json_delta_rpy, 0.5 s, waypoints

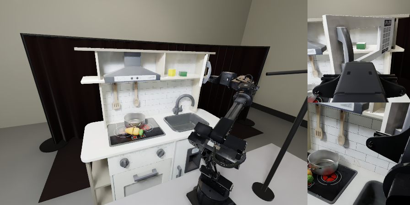R 202 -124 292, 100 -5 -1, -5 -100 -4, 0. Camera -197 337 396, 84 -40 -37, -42 -91 3

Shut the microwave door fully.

{"arm": {"position": {"x": 59.0, "y": 54.6, "z": 16.7}, "rotation": {"roll": -0.9, "pitch": 7.9, "yaw": 3.4}}}
